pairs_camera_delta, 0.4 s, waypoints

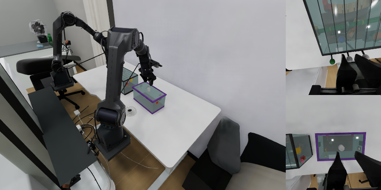R 38 -84 869, 17 67 72, 63 48 -60, 47. L -236 -163 1033, 0 79 61, 57 51 -65, 33. Camera 653, 0 -79 -61

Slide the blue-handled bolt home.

R: grip=+1 | L: position x=-36 y=+22 z=-3 rotation rx=+4.7 ry=+5.1 rz=-14.4 grip=-4
